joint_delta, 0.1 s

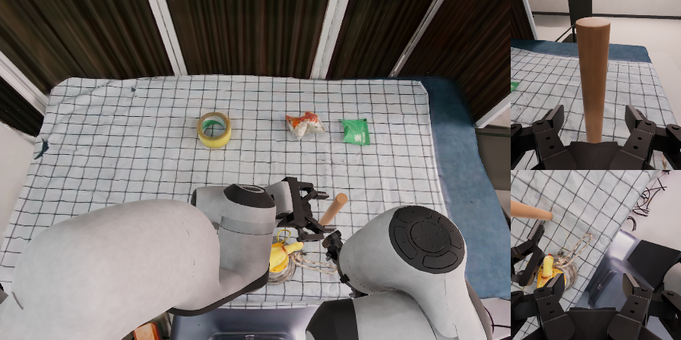R joints 15 -43 -3 -165 -3 123 27, 295 -186 236, 0 -1 -100, -84 -54 0, 68. L joints -22 18 -13 -131 -113 139 104, 445 -180 147, 15 -87 -46, -99 -17 0, 70. Camera 222 -25 866, 41 3 -91, 5 -100 -1

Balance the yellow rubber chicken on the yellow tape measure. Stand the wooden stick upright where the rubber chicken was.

R500501500500500500500499 L500496499502504502493501
